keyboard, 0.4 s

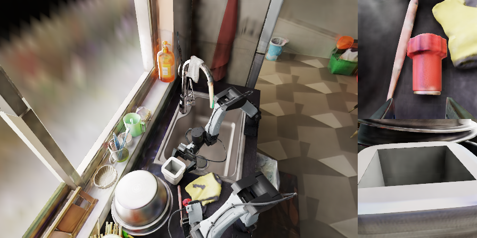R -3 923 525, -62 14 -77, -78 1 63, 89. L 50 940 303, -23 66 72, 96 3 28, 42. Camera 982, 0 74 68, 100 0 0

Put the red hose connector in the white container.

R> x40 L> x1
